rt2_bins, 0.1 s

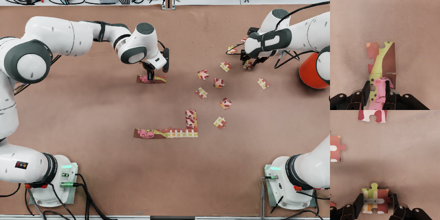R 568 -429 22, 0 0 -100, -15 -99 0, 54. L 489 96 14, -6 -2 -100, -100 1 6, 30. Camera -87 6 1038, 35 2 -94, 1 -100 -2

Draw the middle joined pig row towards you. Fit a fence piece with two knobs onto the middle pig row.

0 128 128 128 128 128 128 132 122 129 128 128 128 127 169
